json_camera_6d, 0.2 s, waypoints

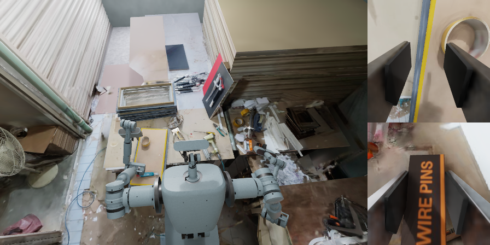R 675 220 1462, 13 -17 98, 95 29 -8, 38. L -395 134 1342, 0 42 91, 100 -7 3, 36. Camera 1375, -1 -50 -87
{"right": {"position": [0.675, 0.220, 1.462], "rotation": [0.274, -0.941, -0.199, 0.953, 0.294, -0.079], "gripper": 0.038}, "left": {"position": [-0.395, 0.134, 1.342], "rotation": [-0.077, -0.905, 0.419, 0.997, -0.069, 0.035], "gripper": 0.036}}

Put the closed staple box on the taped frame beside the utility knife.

{"right": {"position": [0.675, 0.220, 1.462], "rotation": [0.274, -0.941, -0.199, 0.953, 0.294, -0.079], "gripper": 0.000}, "left": {"position": [-0.394, 0.134, 1.342], "rotation": [-0.077, -0.905, 0.419, 0.997, -0.069, 0.034], "gripper": 0.035}}
